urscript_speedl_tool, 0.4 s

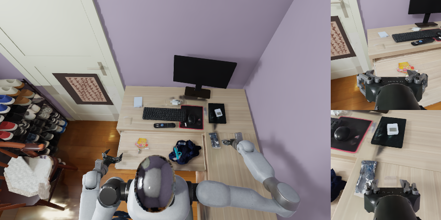R 467 1295 526, -7 85 53, 99 0 13, 68. L -381 1220 415, 21 57 79, 96 2 -28, 102. Camera 1422, -1 85 53, 100 2 0

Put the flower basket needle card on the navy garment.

speedl(in_tool([0.032, -0.137, -0.005, 0.15, -0.01, -0.22]), a=5) # right
rq_move(0) # right
speedl(in_tool([0.000, 0.000, 0.000, 0.00, 0.00, 0.00]), a=5) # left
rq_move(0) # left
